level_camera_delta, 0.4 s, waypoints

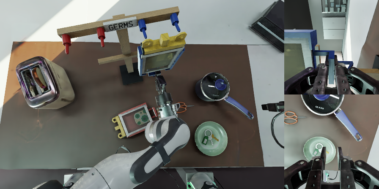R 485 439 20, 0 100 0, 100 0 8, 23. L 84 559 197, -22 -3 97, -1 100 3, 12. Camera 763, 2 99 15, 100 -2 0

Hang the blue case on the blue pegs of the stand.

R500500500500500500501 L502499502500500500488
